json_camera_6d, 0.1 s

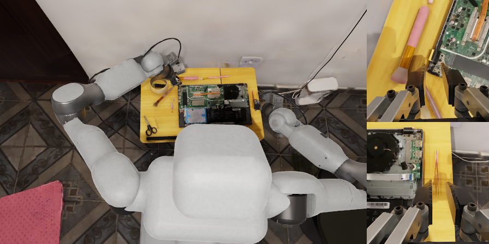R 356 -102 1301, -3 -30 95, 100 -4 2, 20. L -20 -198 1338, 34 12 93, 43 86 -27, 19. Camera 1285, 0 -30 -95
{"right": {"position": [0.356, -0.102, 1.301], "rotation": [-0.036, -0.954, -0.297, 0.999, -0.043, 0.018], "gripper": 0.020}, "left": {"position": [-0.020, -0.198, 1.338], "rotation": [0.838, -0.491, -0.237, 0.429, 0.862, -0.269], "gripper": 0.019}}

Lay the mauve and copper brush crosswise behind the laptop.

{"right": {"position": [0.356, -0.102, 1.301], "rotation": [-0.036, -0.954, -0.297, 0.999, -0.043, 0.018], "gripper": 0.020}, "left": {"position": [-0.042, -0.179, 1.331], "rotation": [0.793, -0.559, -0.241, 0.503, 0.825, -0.257], "gripper": 0.018}}
